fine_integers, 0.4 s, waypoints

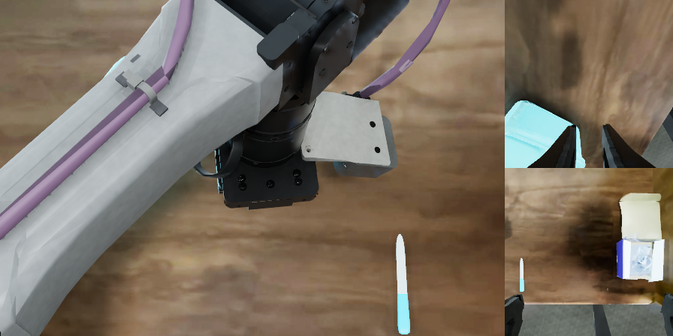R 275 -260 309, 47 -2 -89, -1 -100 2, 90. L 331 47 114, -5 14 -99, -99 -14 3, 17. Camera 148 -2 700, 30 8 -95, 2 -100 -8
27484,-26007,30924,30315,-17,7480,8960,33115,4673,11375,-23156,20108,2003,1694

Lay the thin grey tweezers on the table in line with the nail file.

27489,-26009,30936,30312,-19,7486,8960,35999,9033,13877,-27785,12585,829,1616
